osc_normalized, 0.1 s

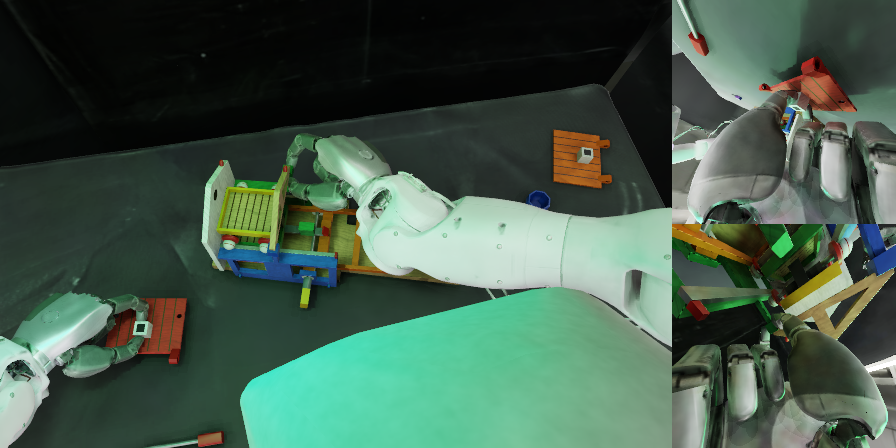R 557 61 130, 32 69 -65, -95 27 -18, 13, tips -42 -84 195, -42 -105 195, -25 -78 97, -5 -81 92, 14 -86 82. L 380 319 42, 4 -44 -90, 99 -13 11, 17, tips -44 81 193, -44 108 194, -27 76 99, -5 78 94, 13 84 84. Camera 159 60 799, 41 -7 -91, -17 -98 0

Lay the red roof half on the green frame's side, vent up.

[0.001, 0.003, -0.010, 0.000, 0.000, 0.000, 1.00, 0.000, 0.000, 0.000, 0.000, 0.000, 0.000, 0.000, 0.000, 0.000, 0.000, 0.000, 0.000, 0.000, 0.000, 0.000, 0.000, 0.000, 0.000, 0.000, 0.000, 0.000, 0.96, 0.000, 0.000, 0.000, 0.000, 0.000, 0.000, 0.000, 0.000, 0.000, 0.000, 0.000, 0.000, 0.000, 0.000, 0.000]
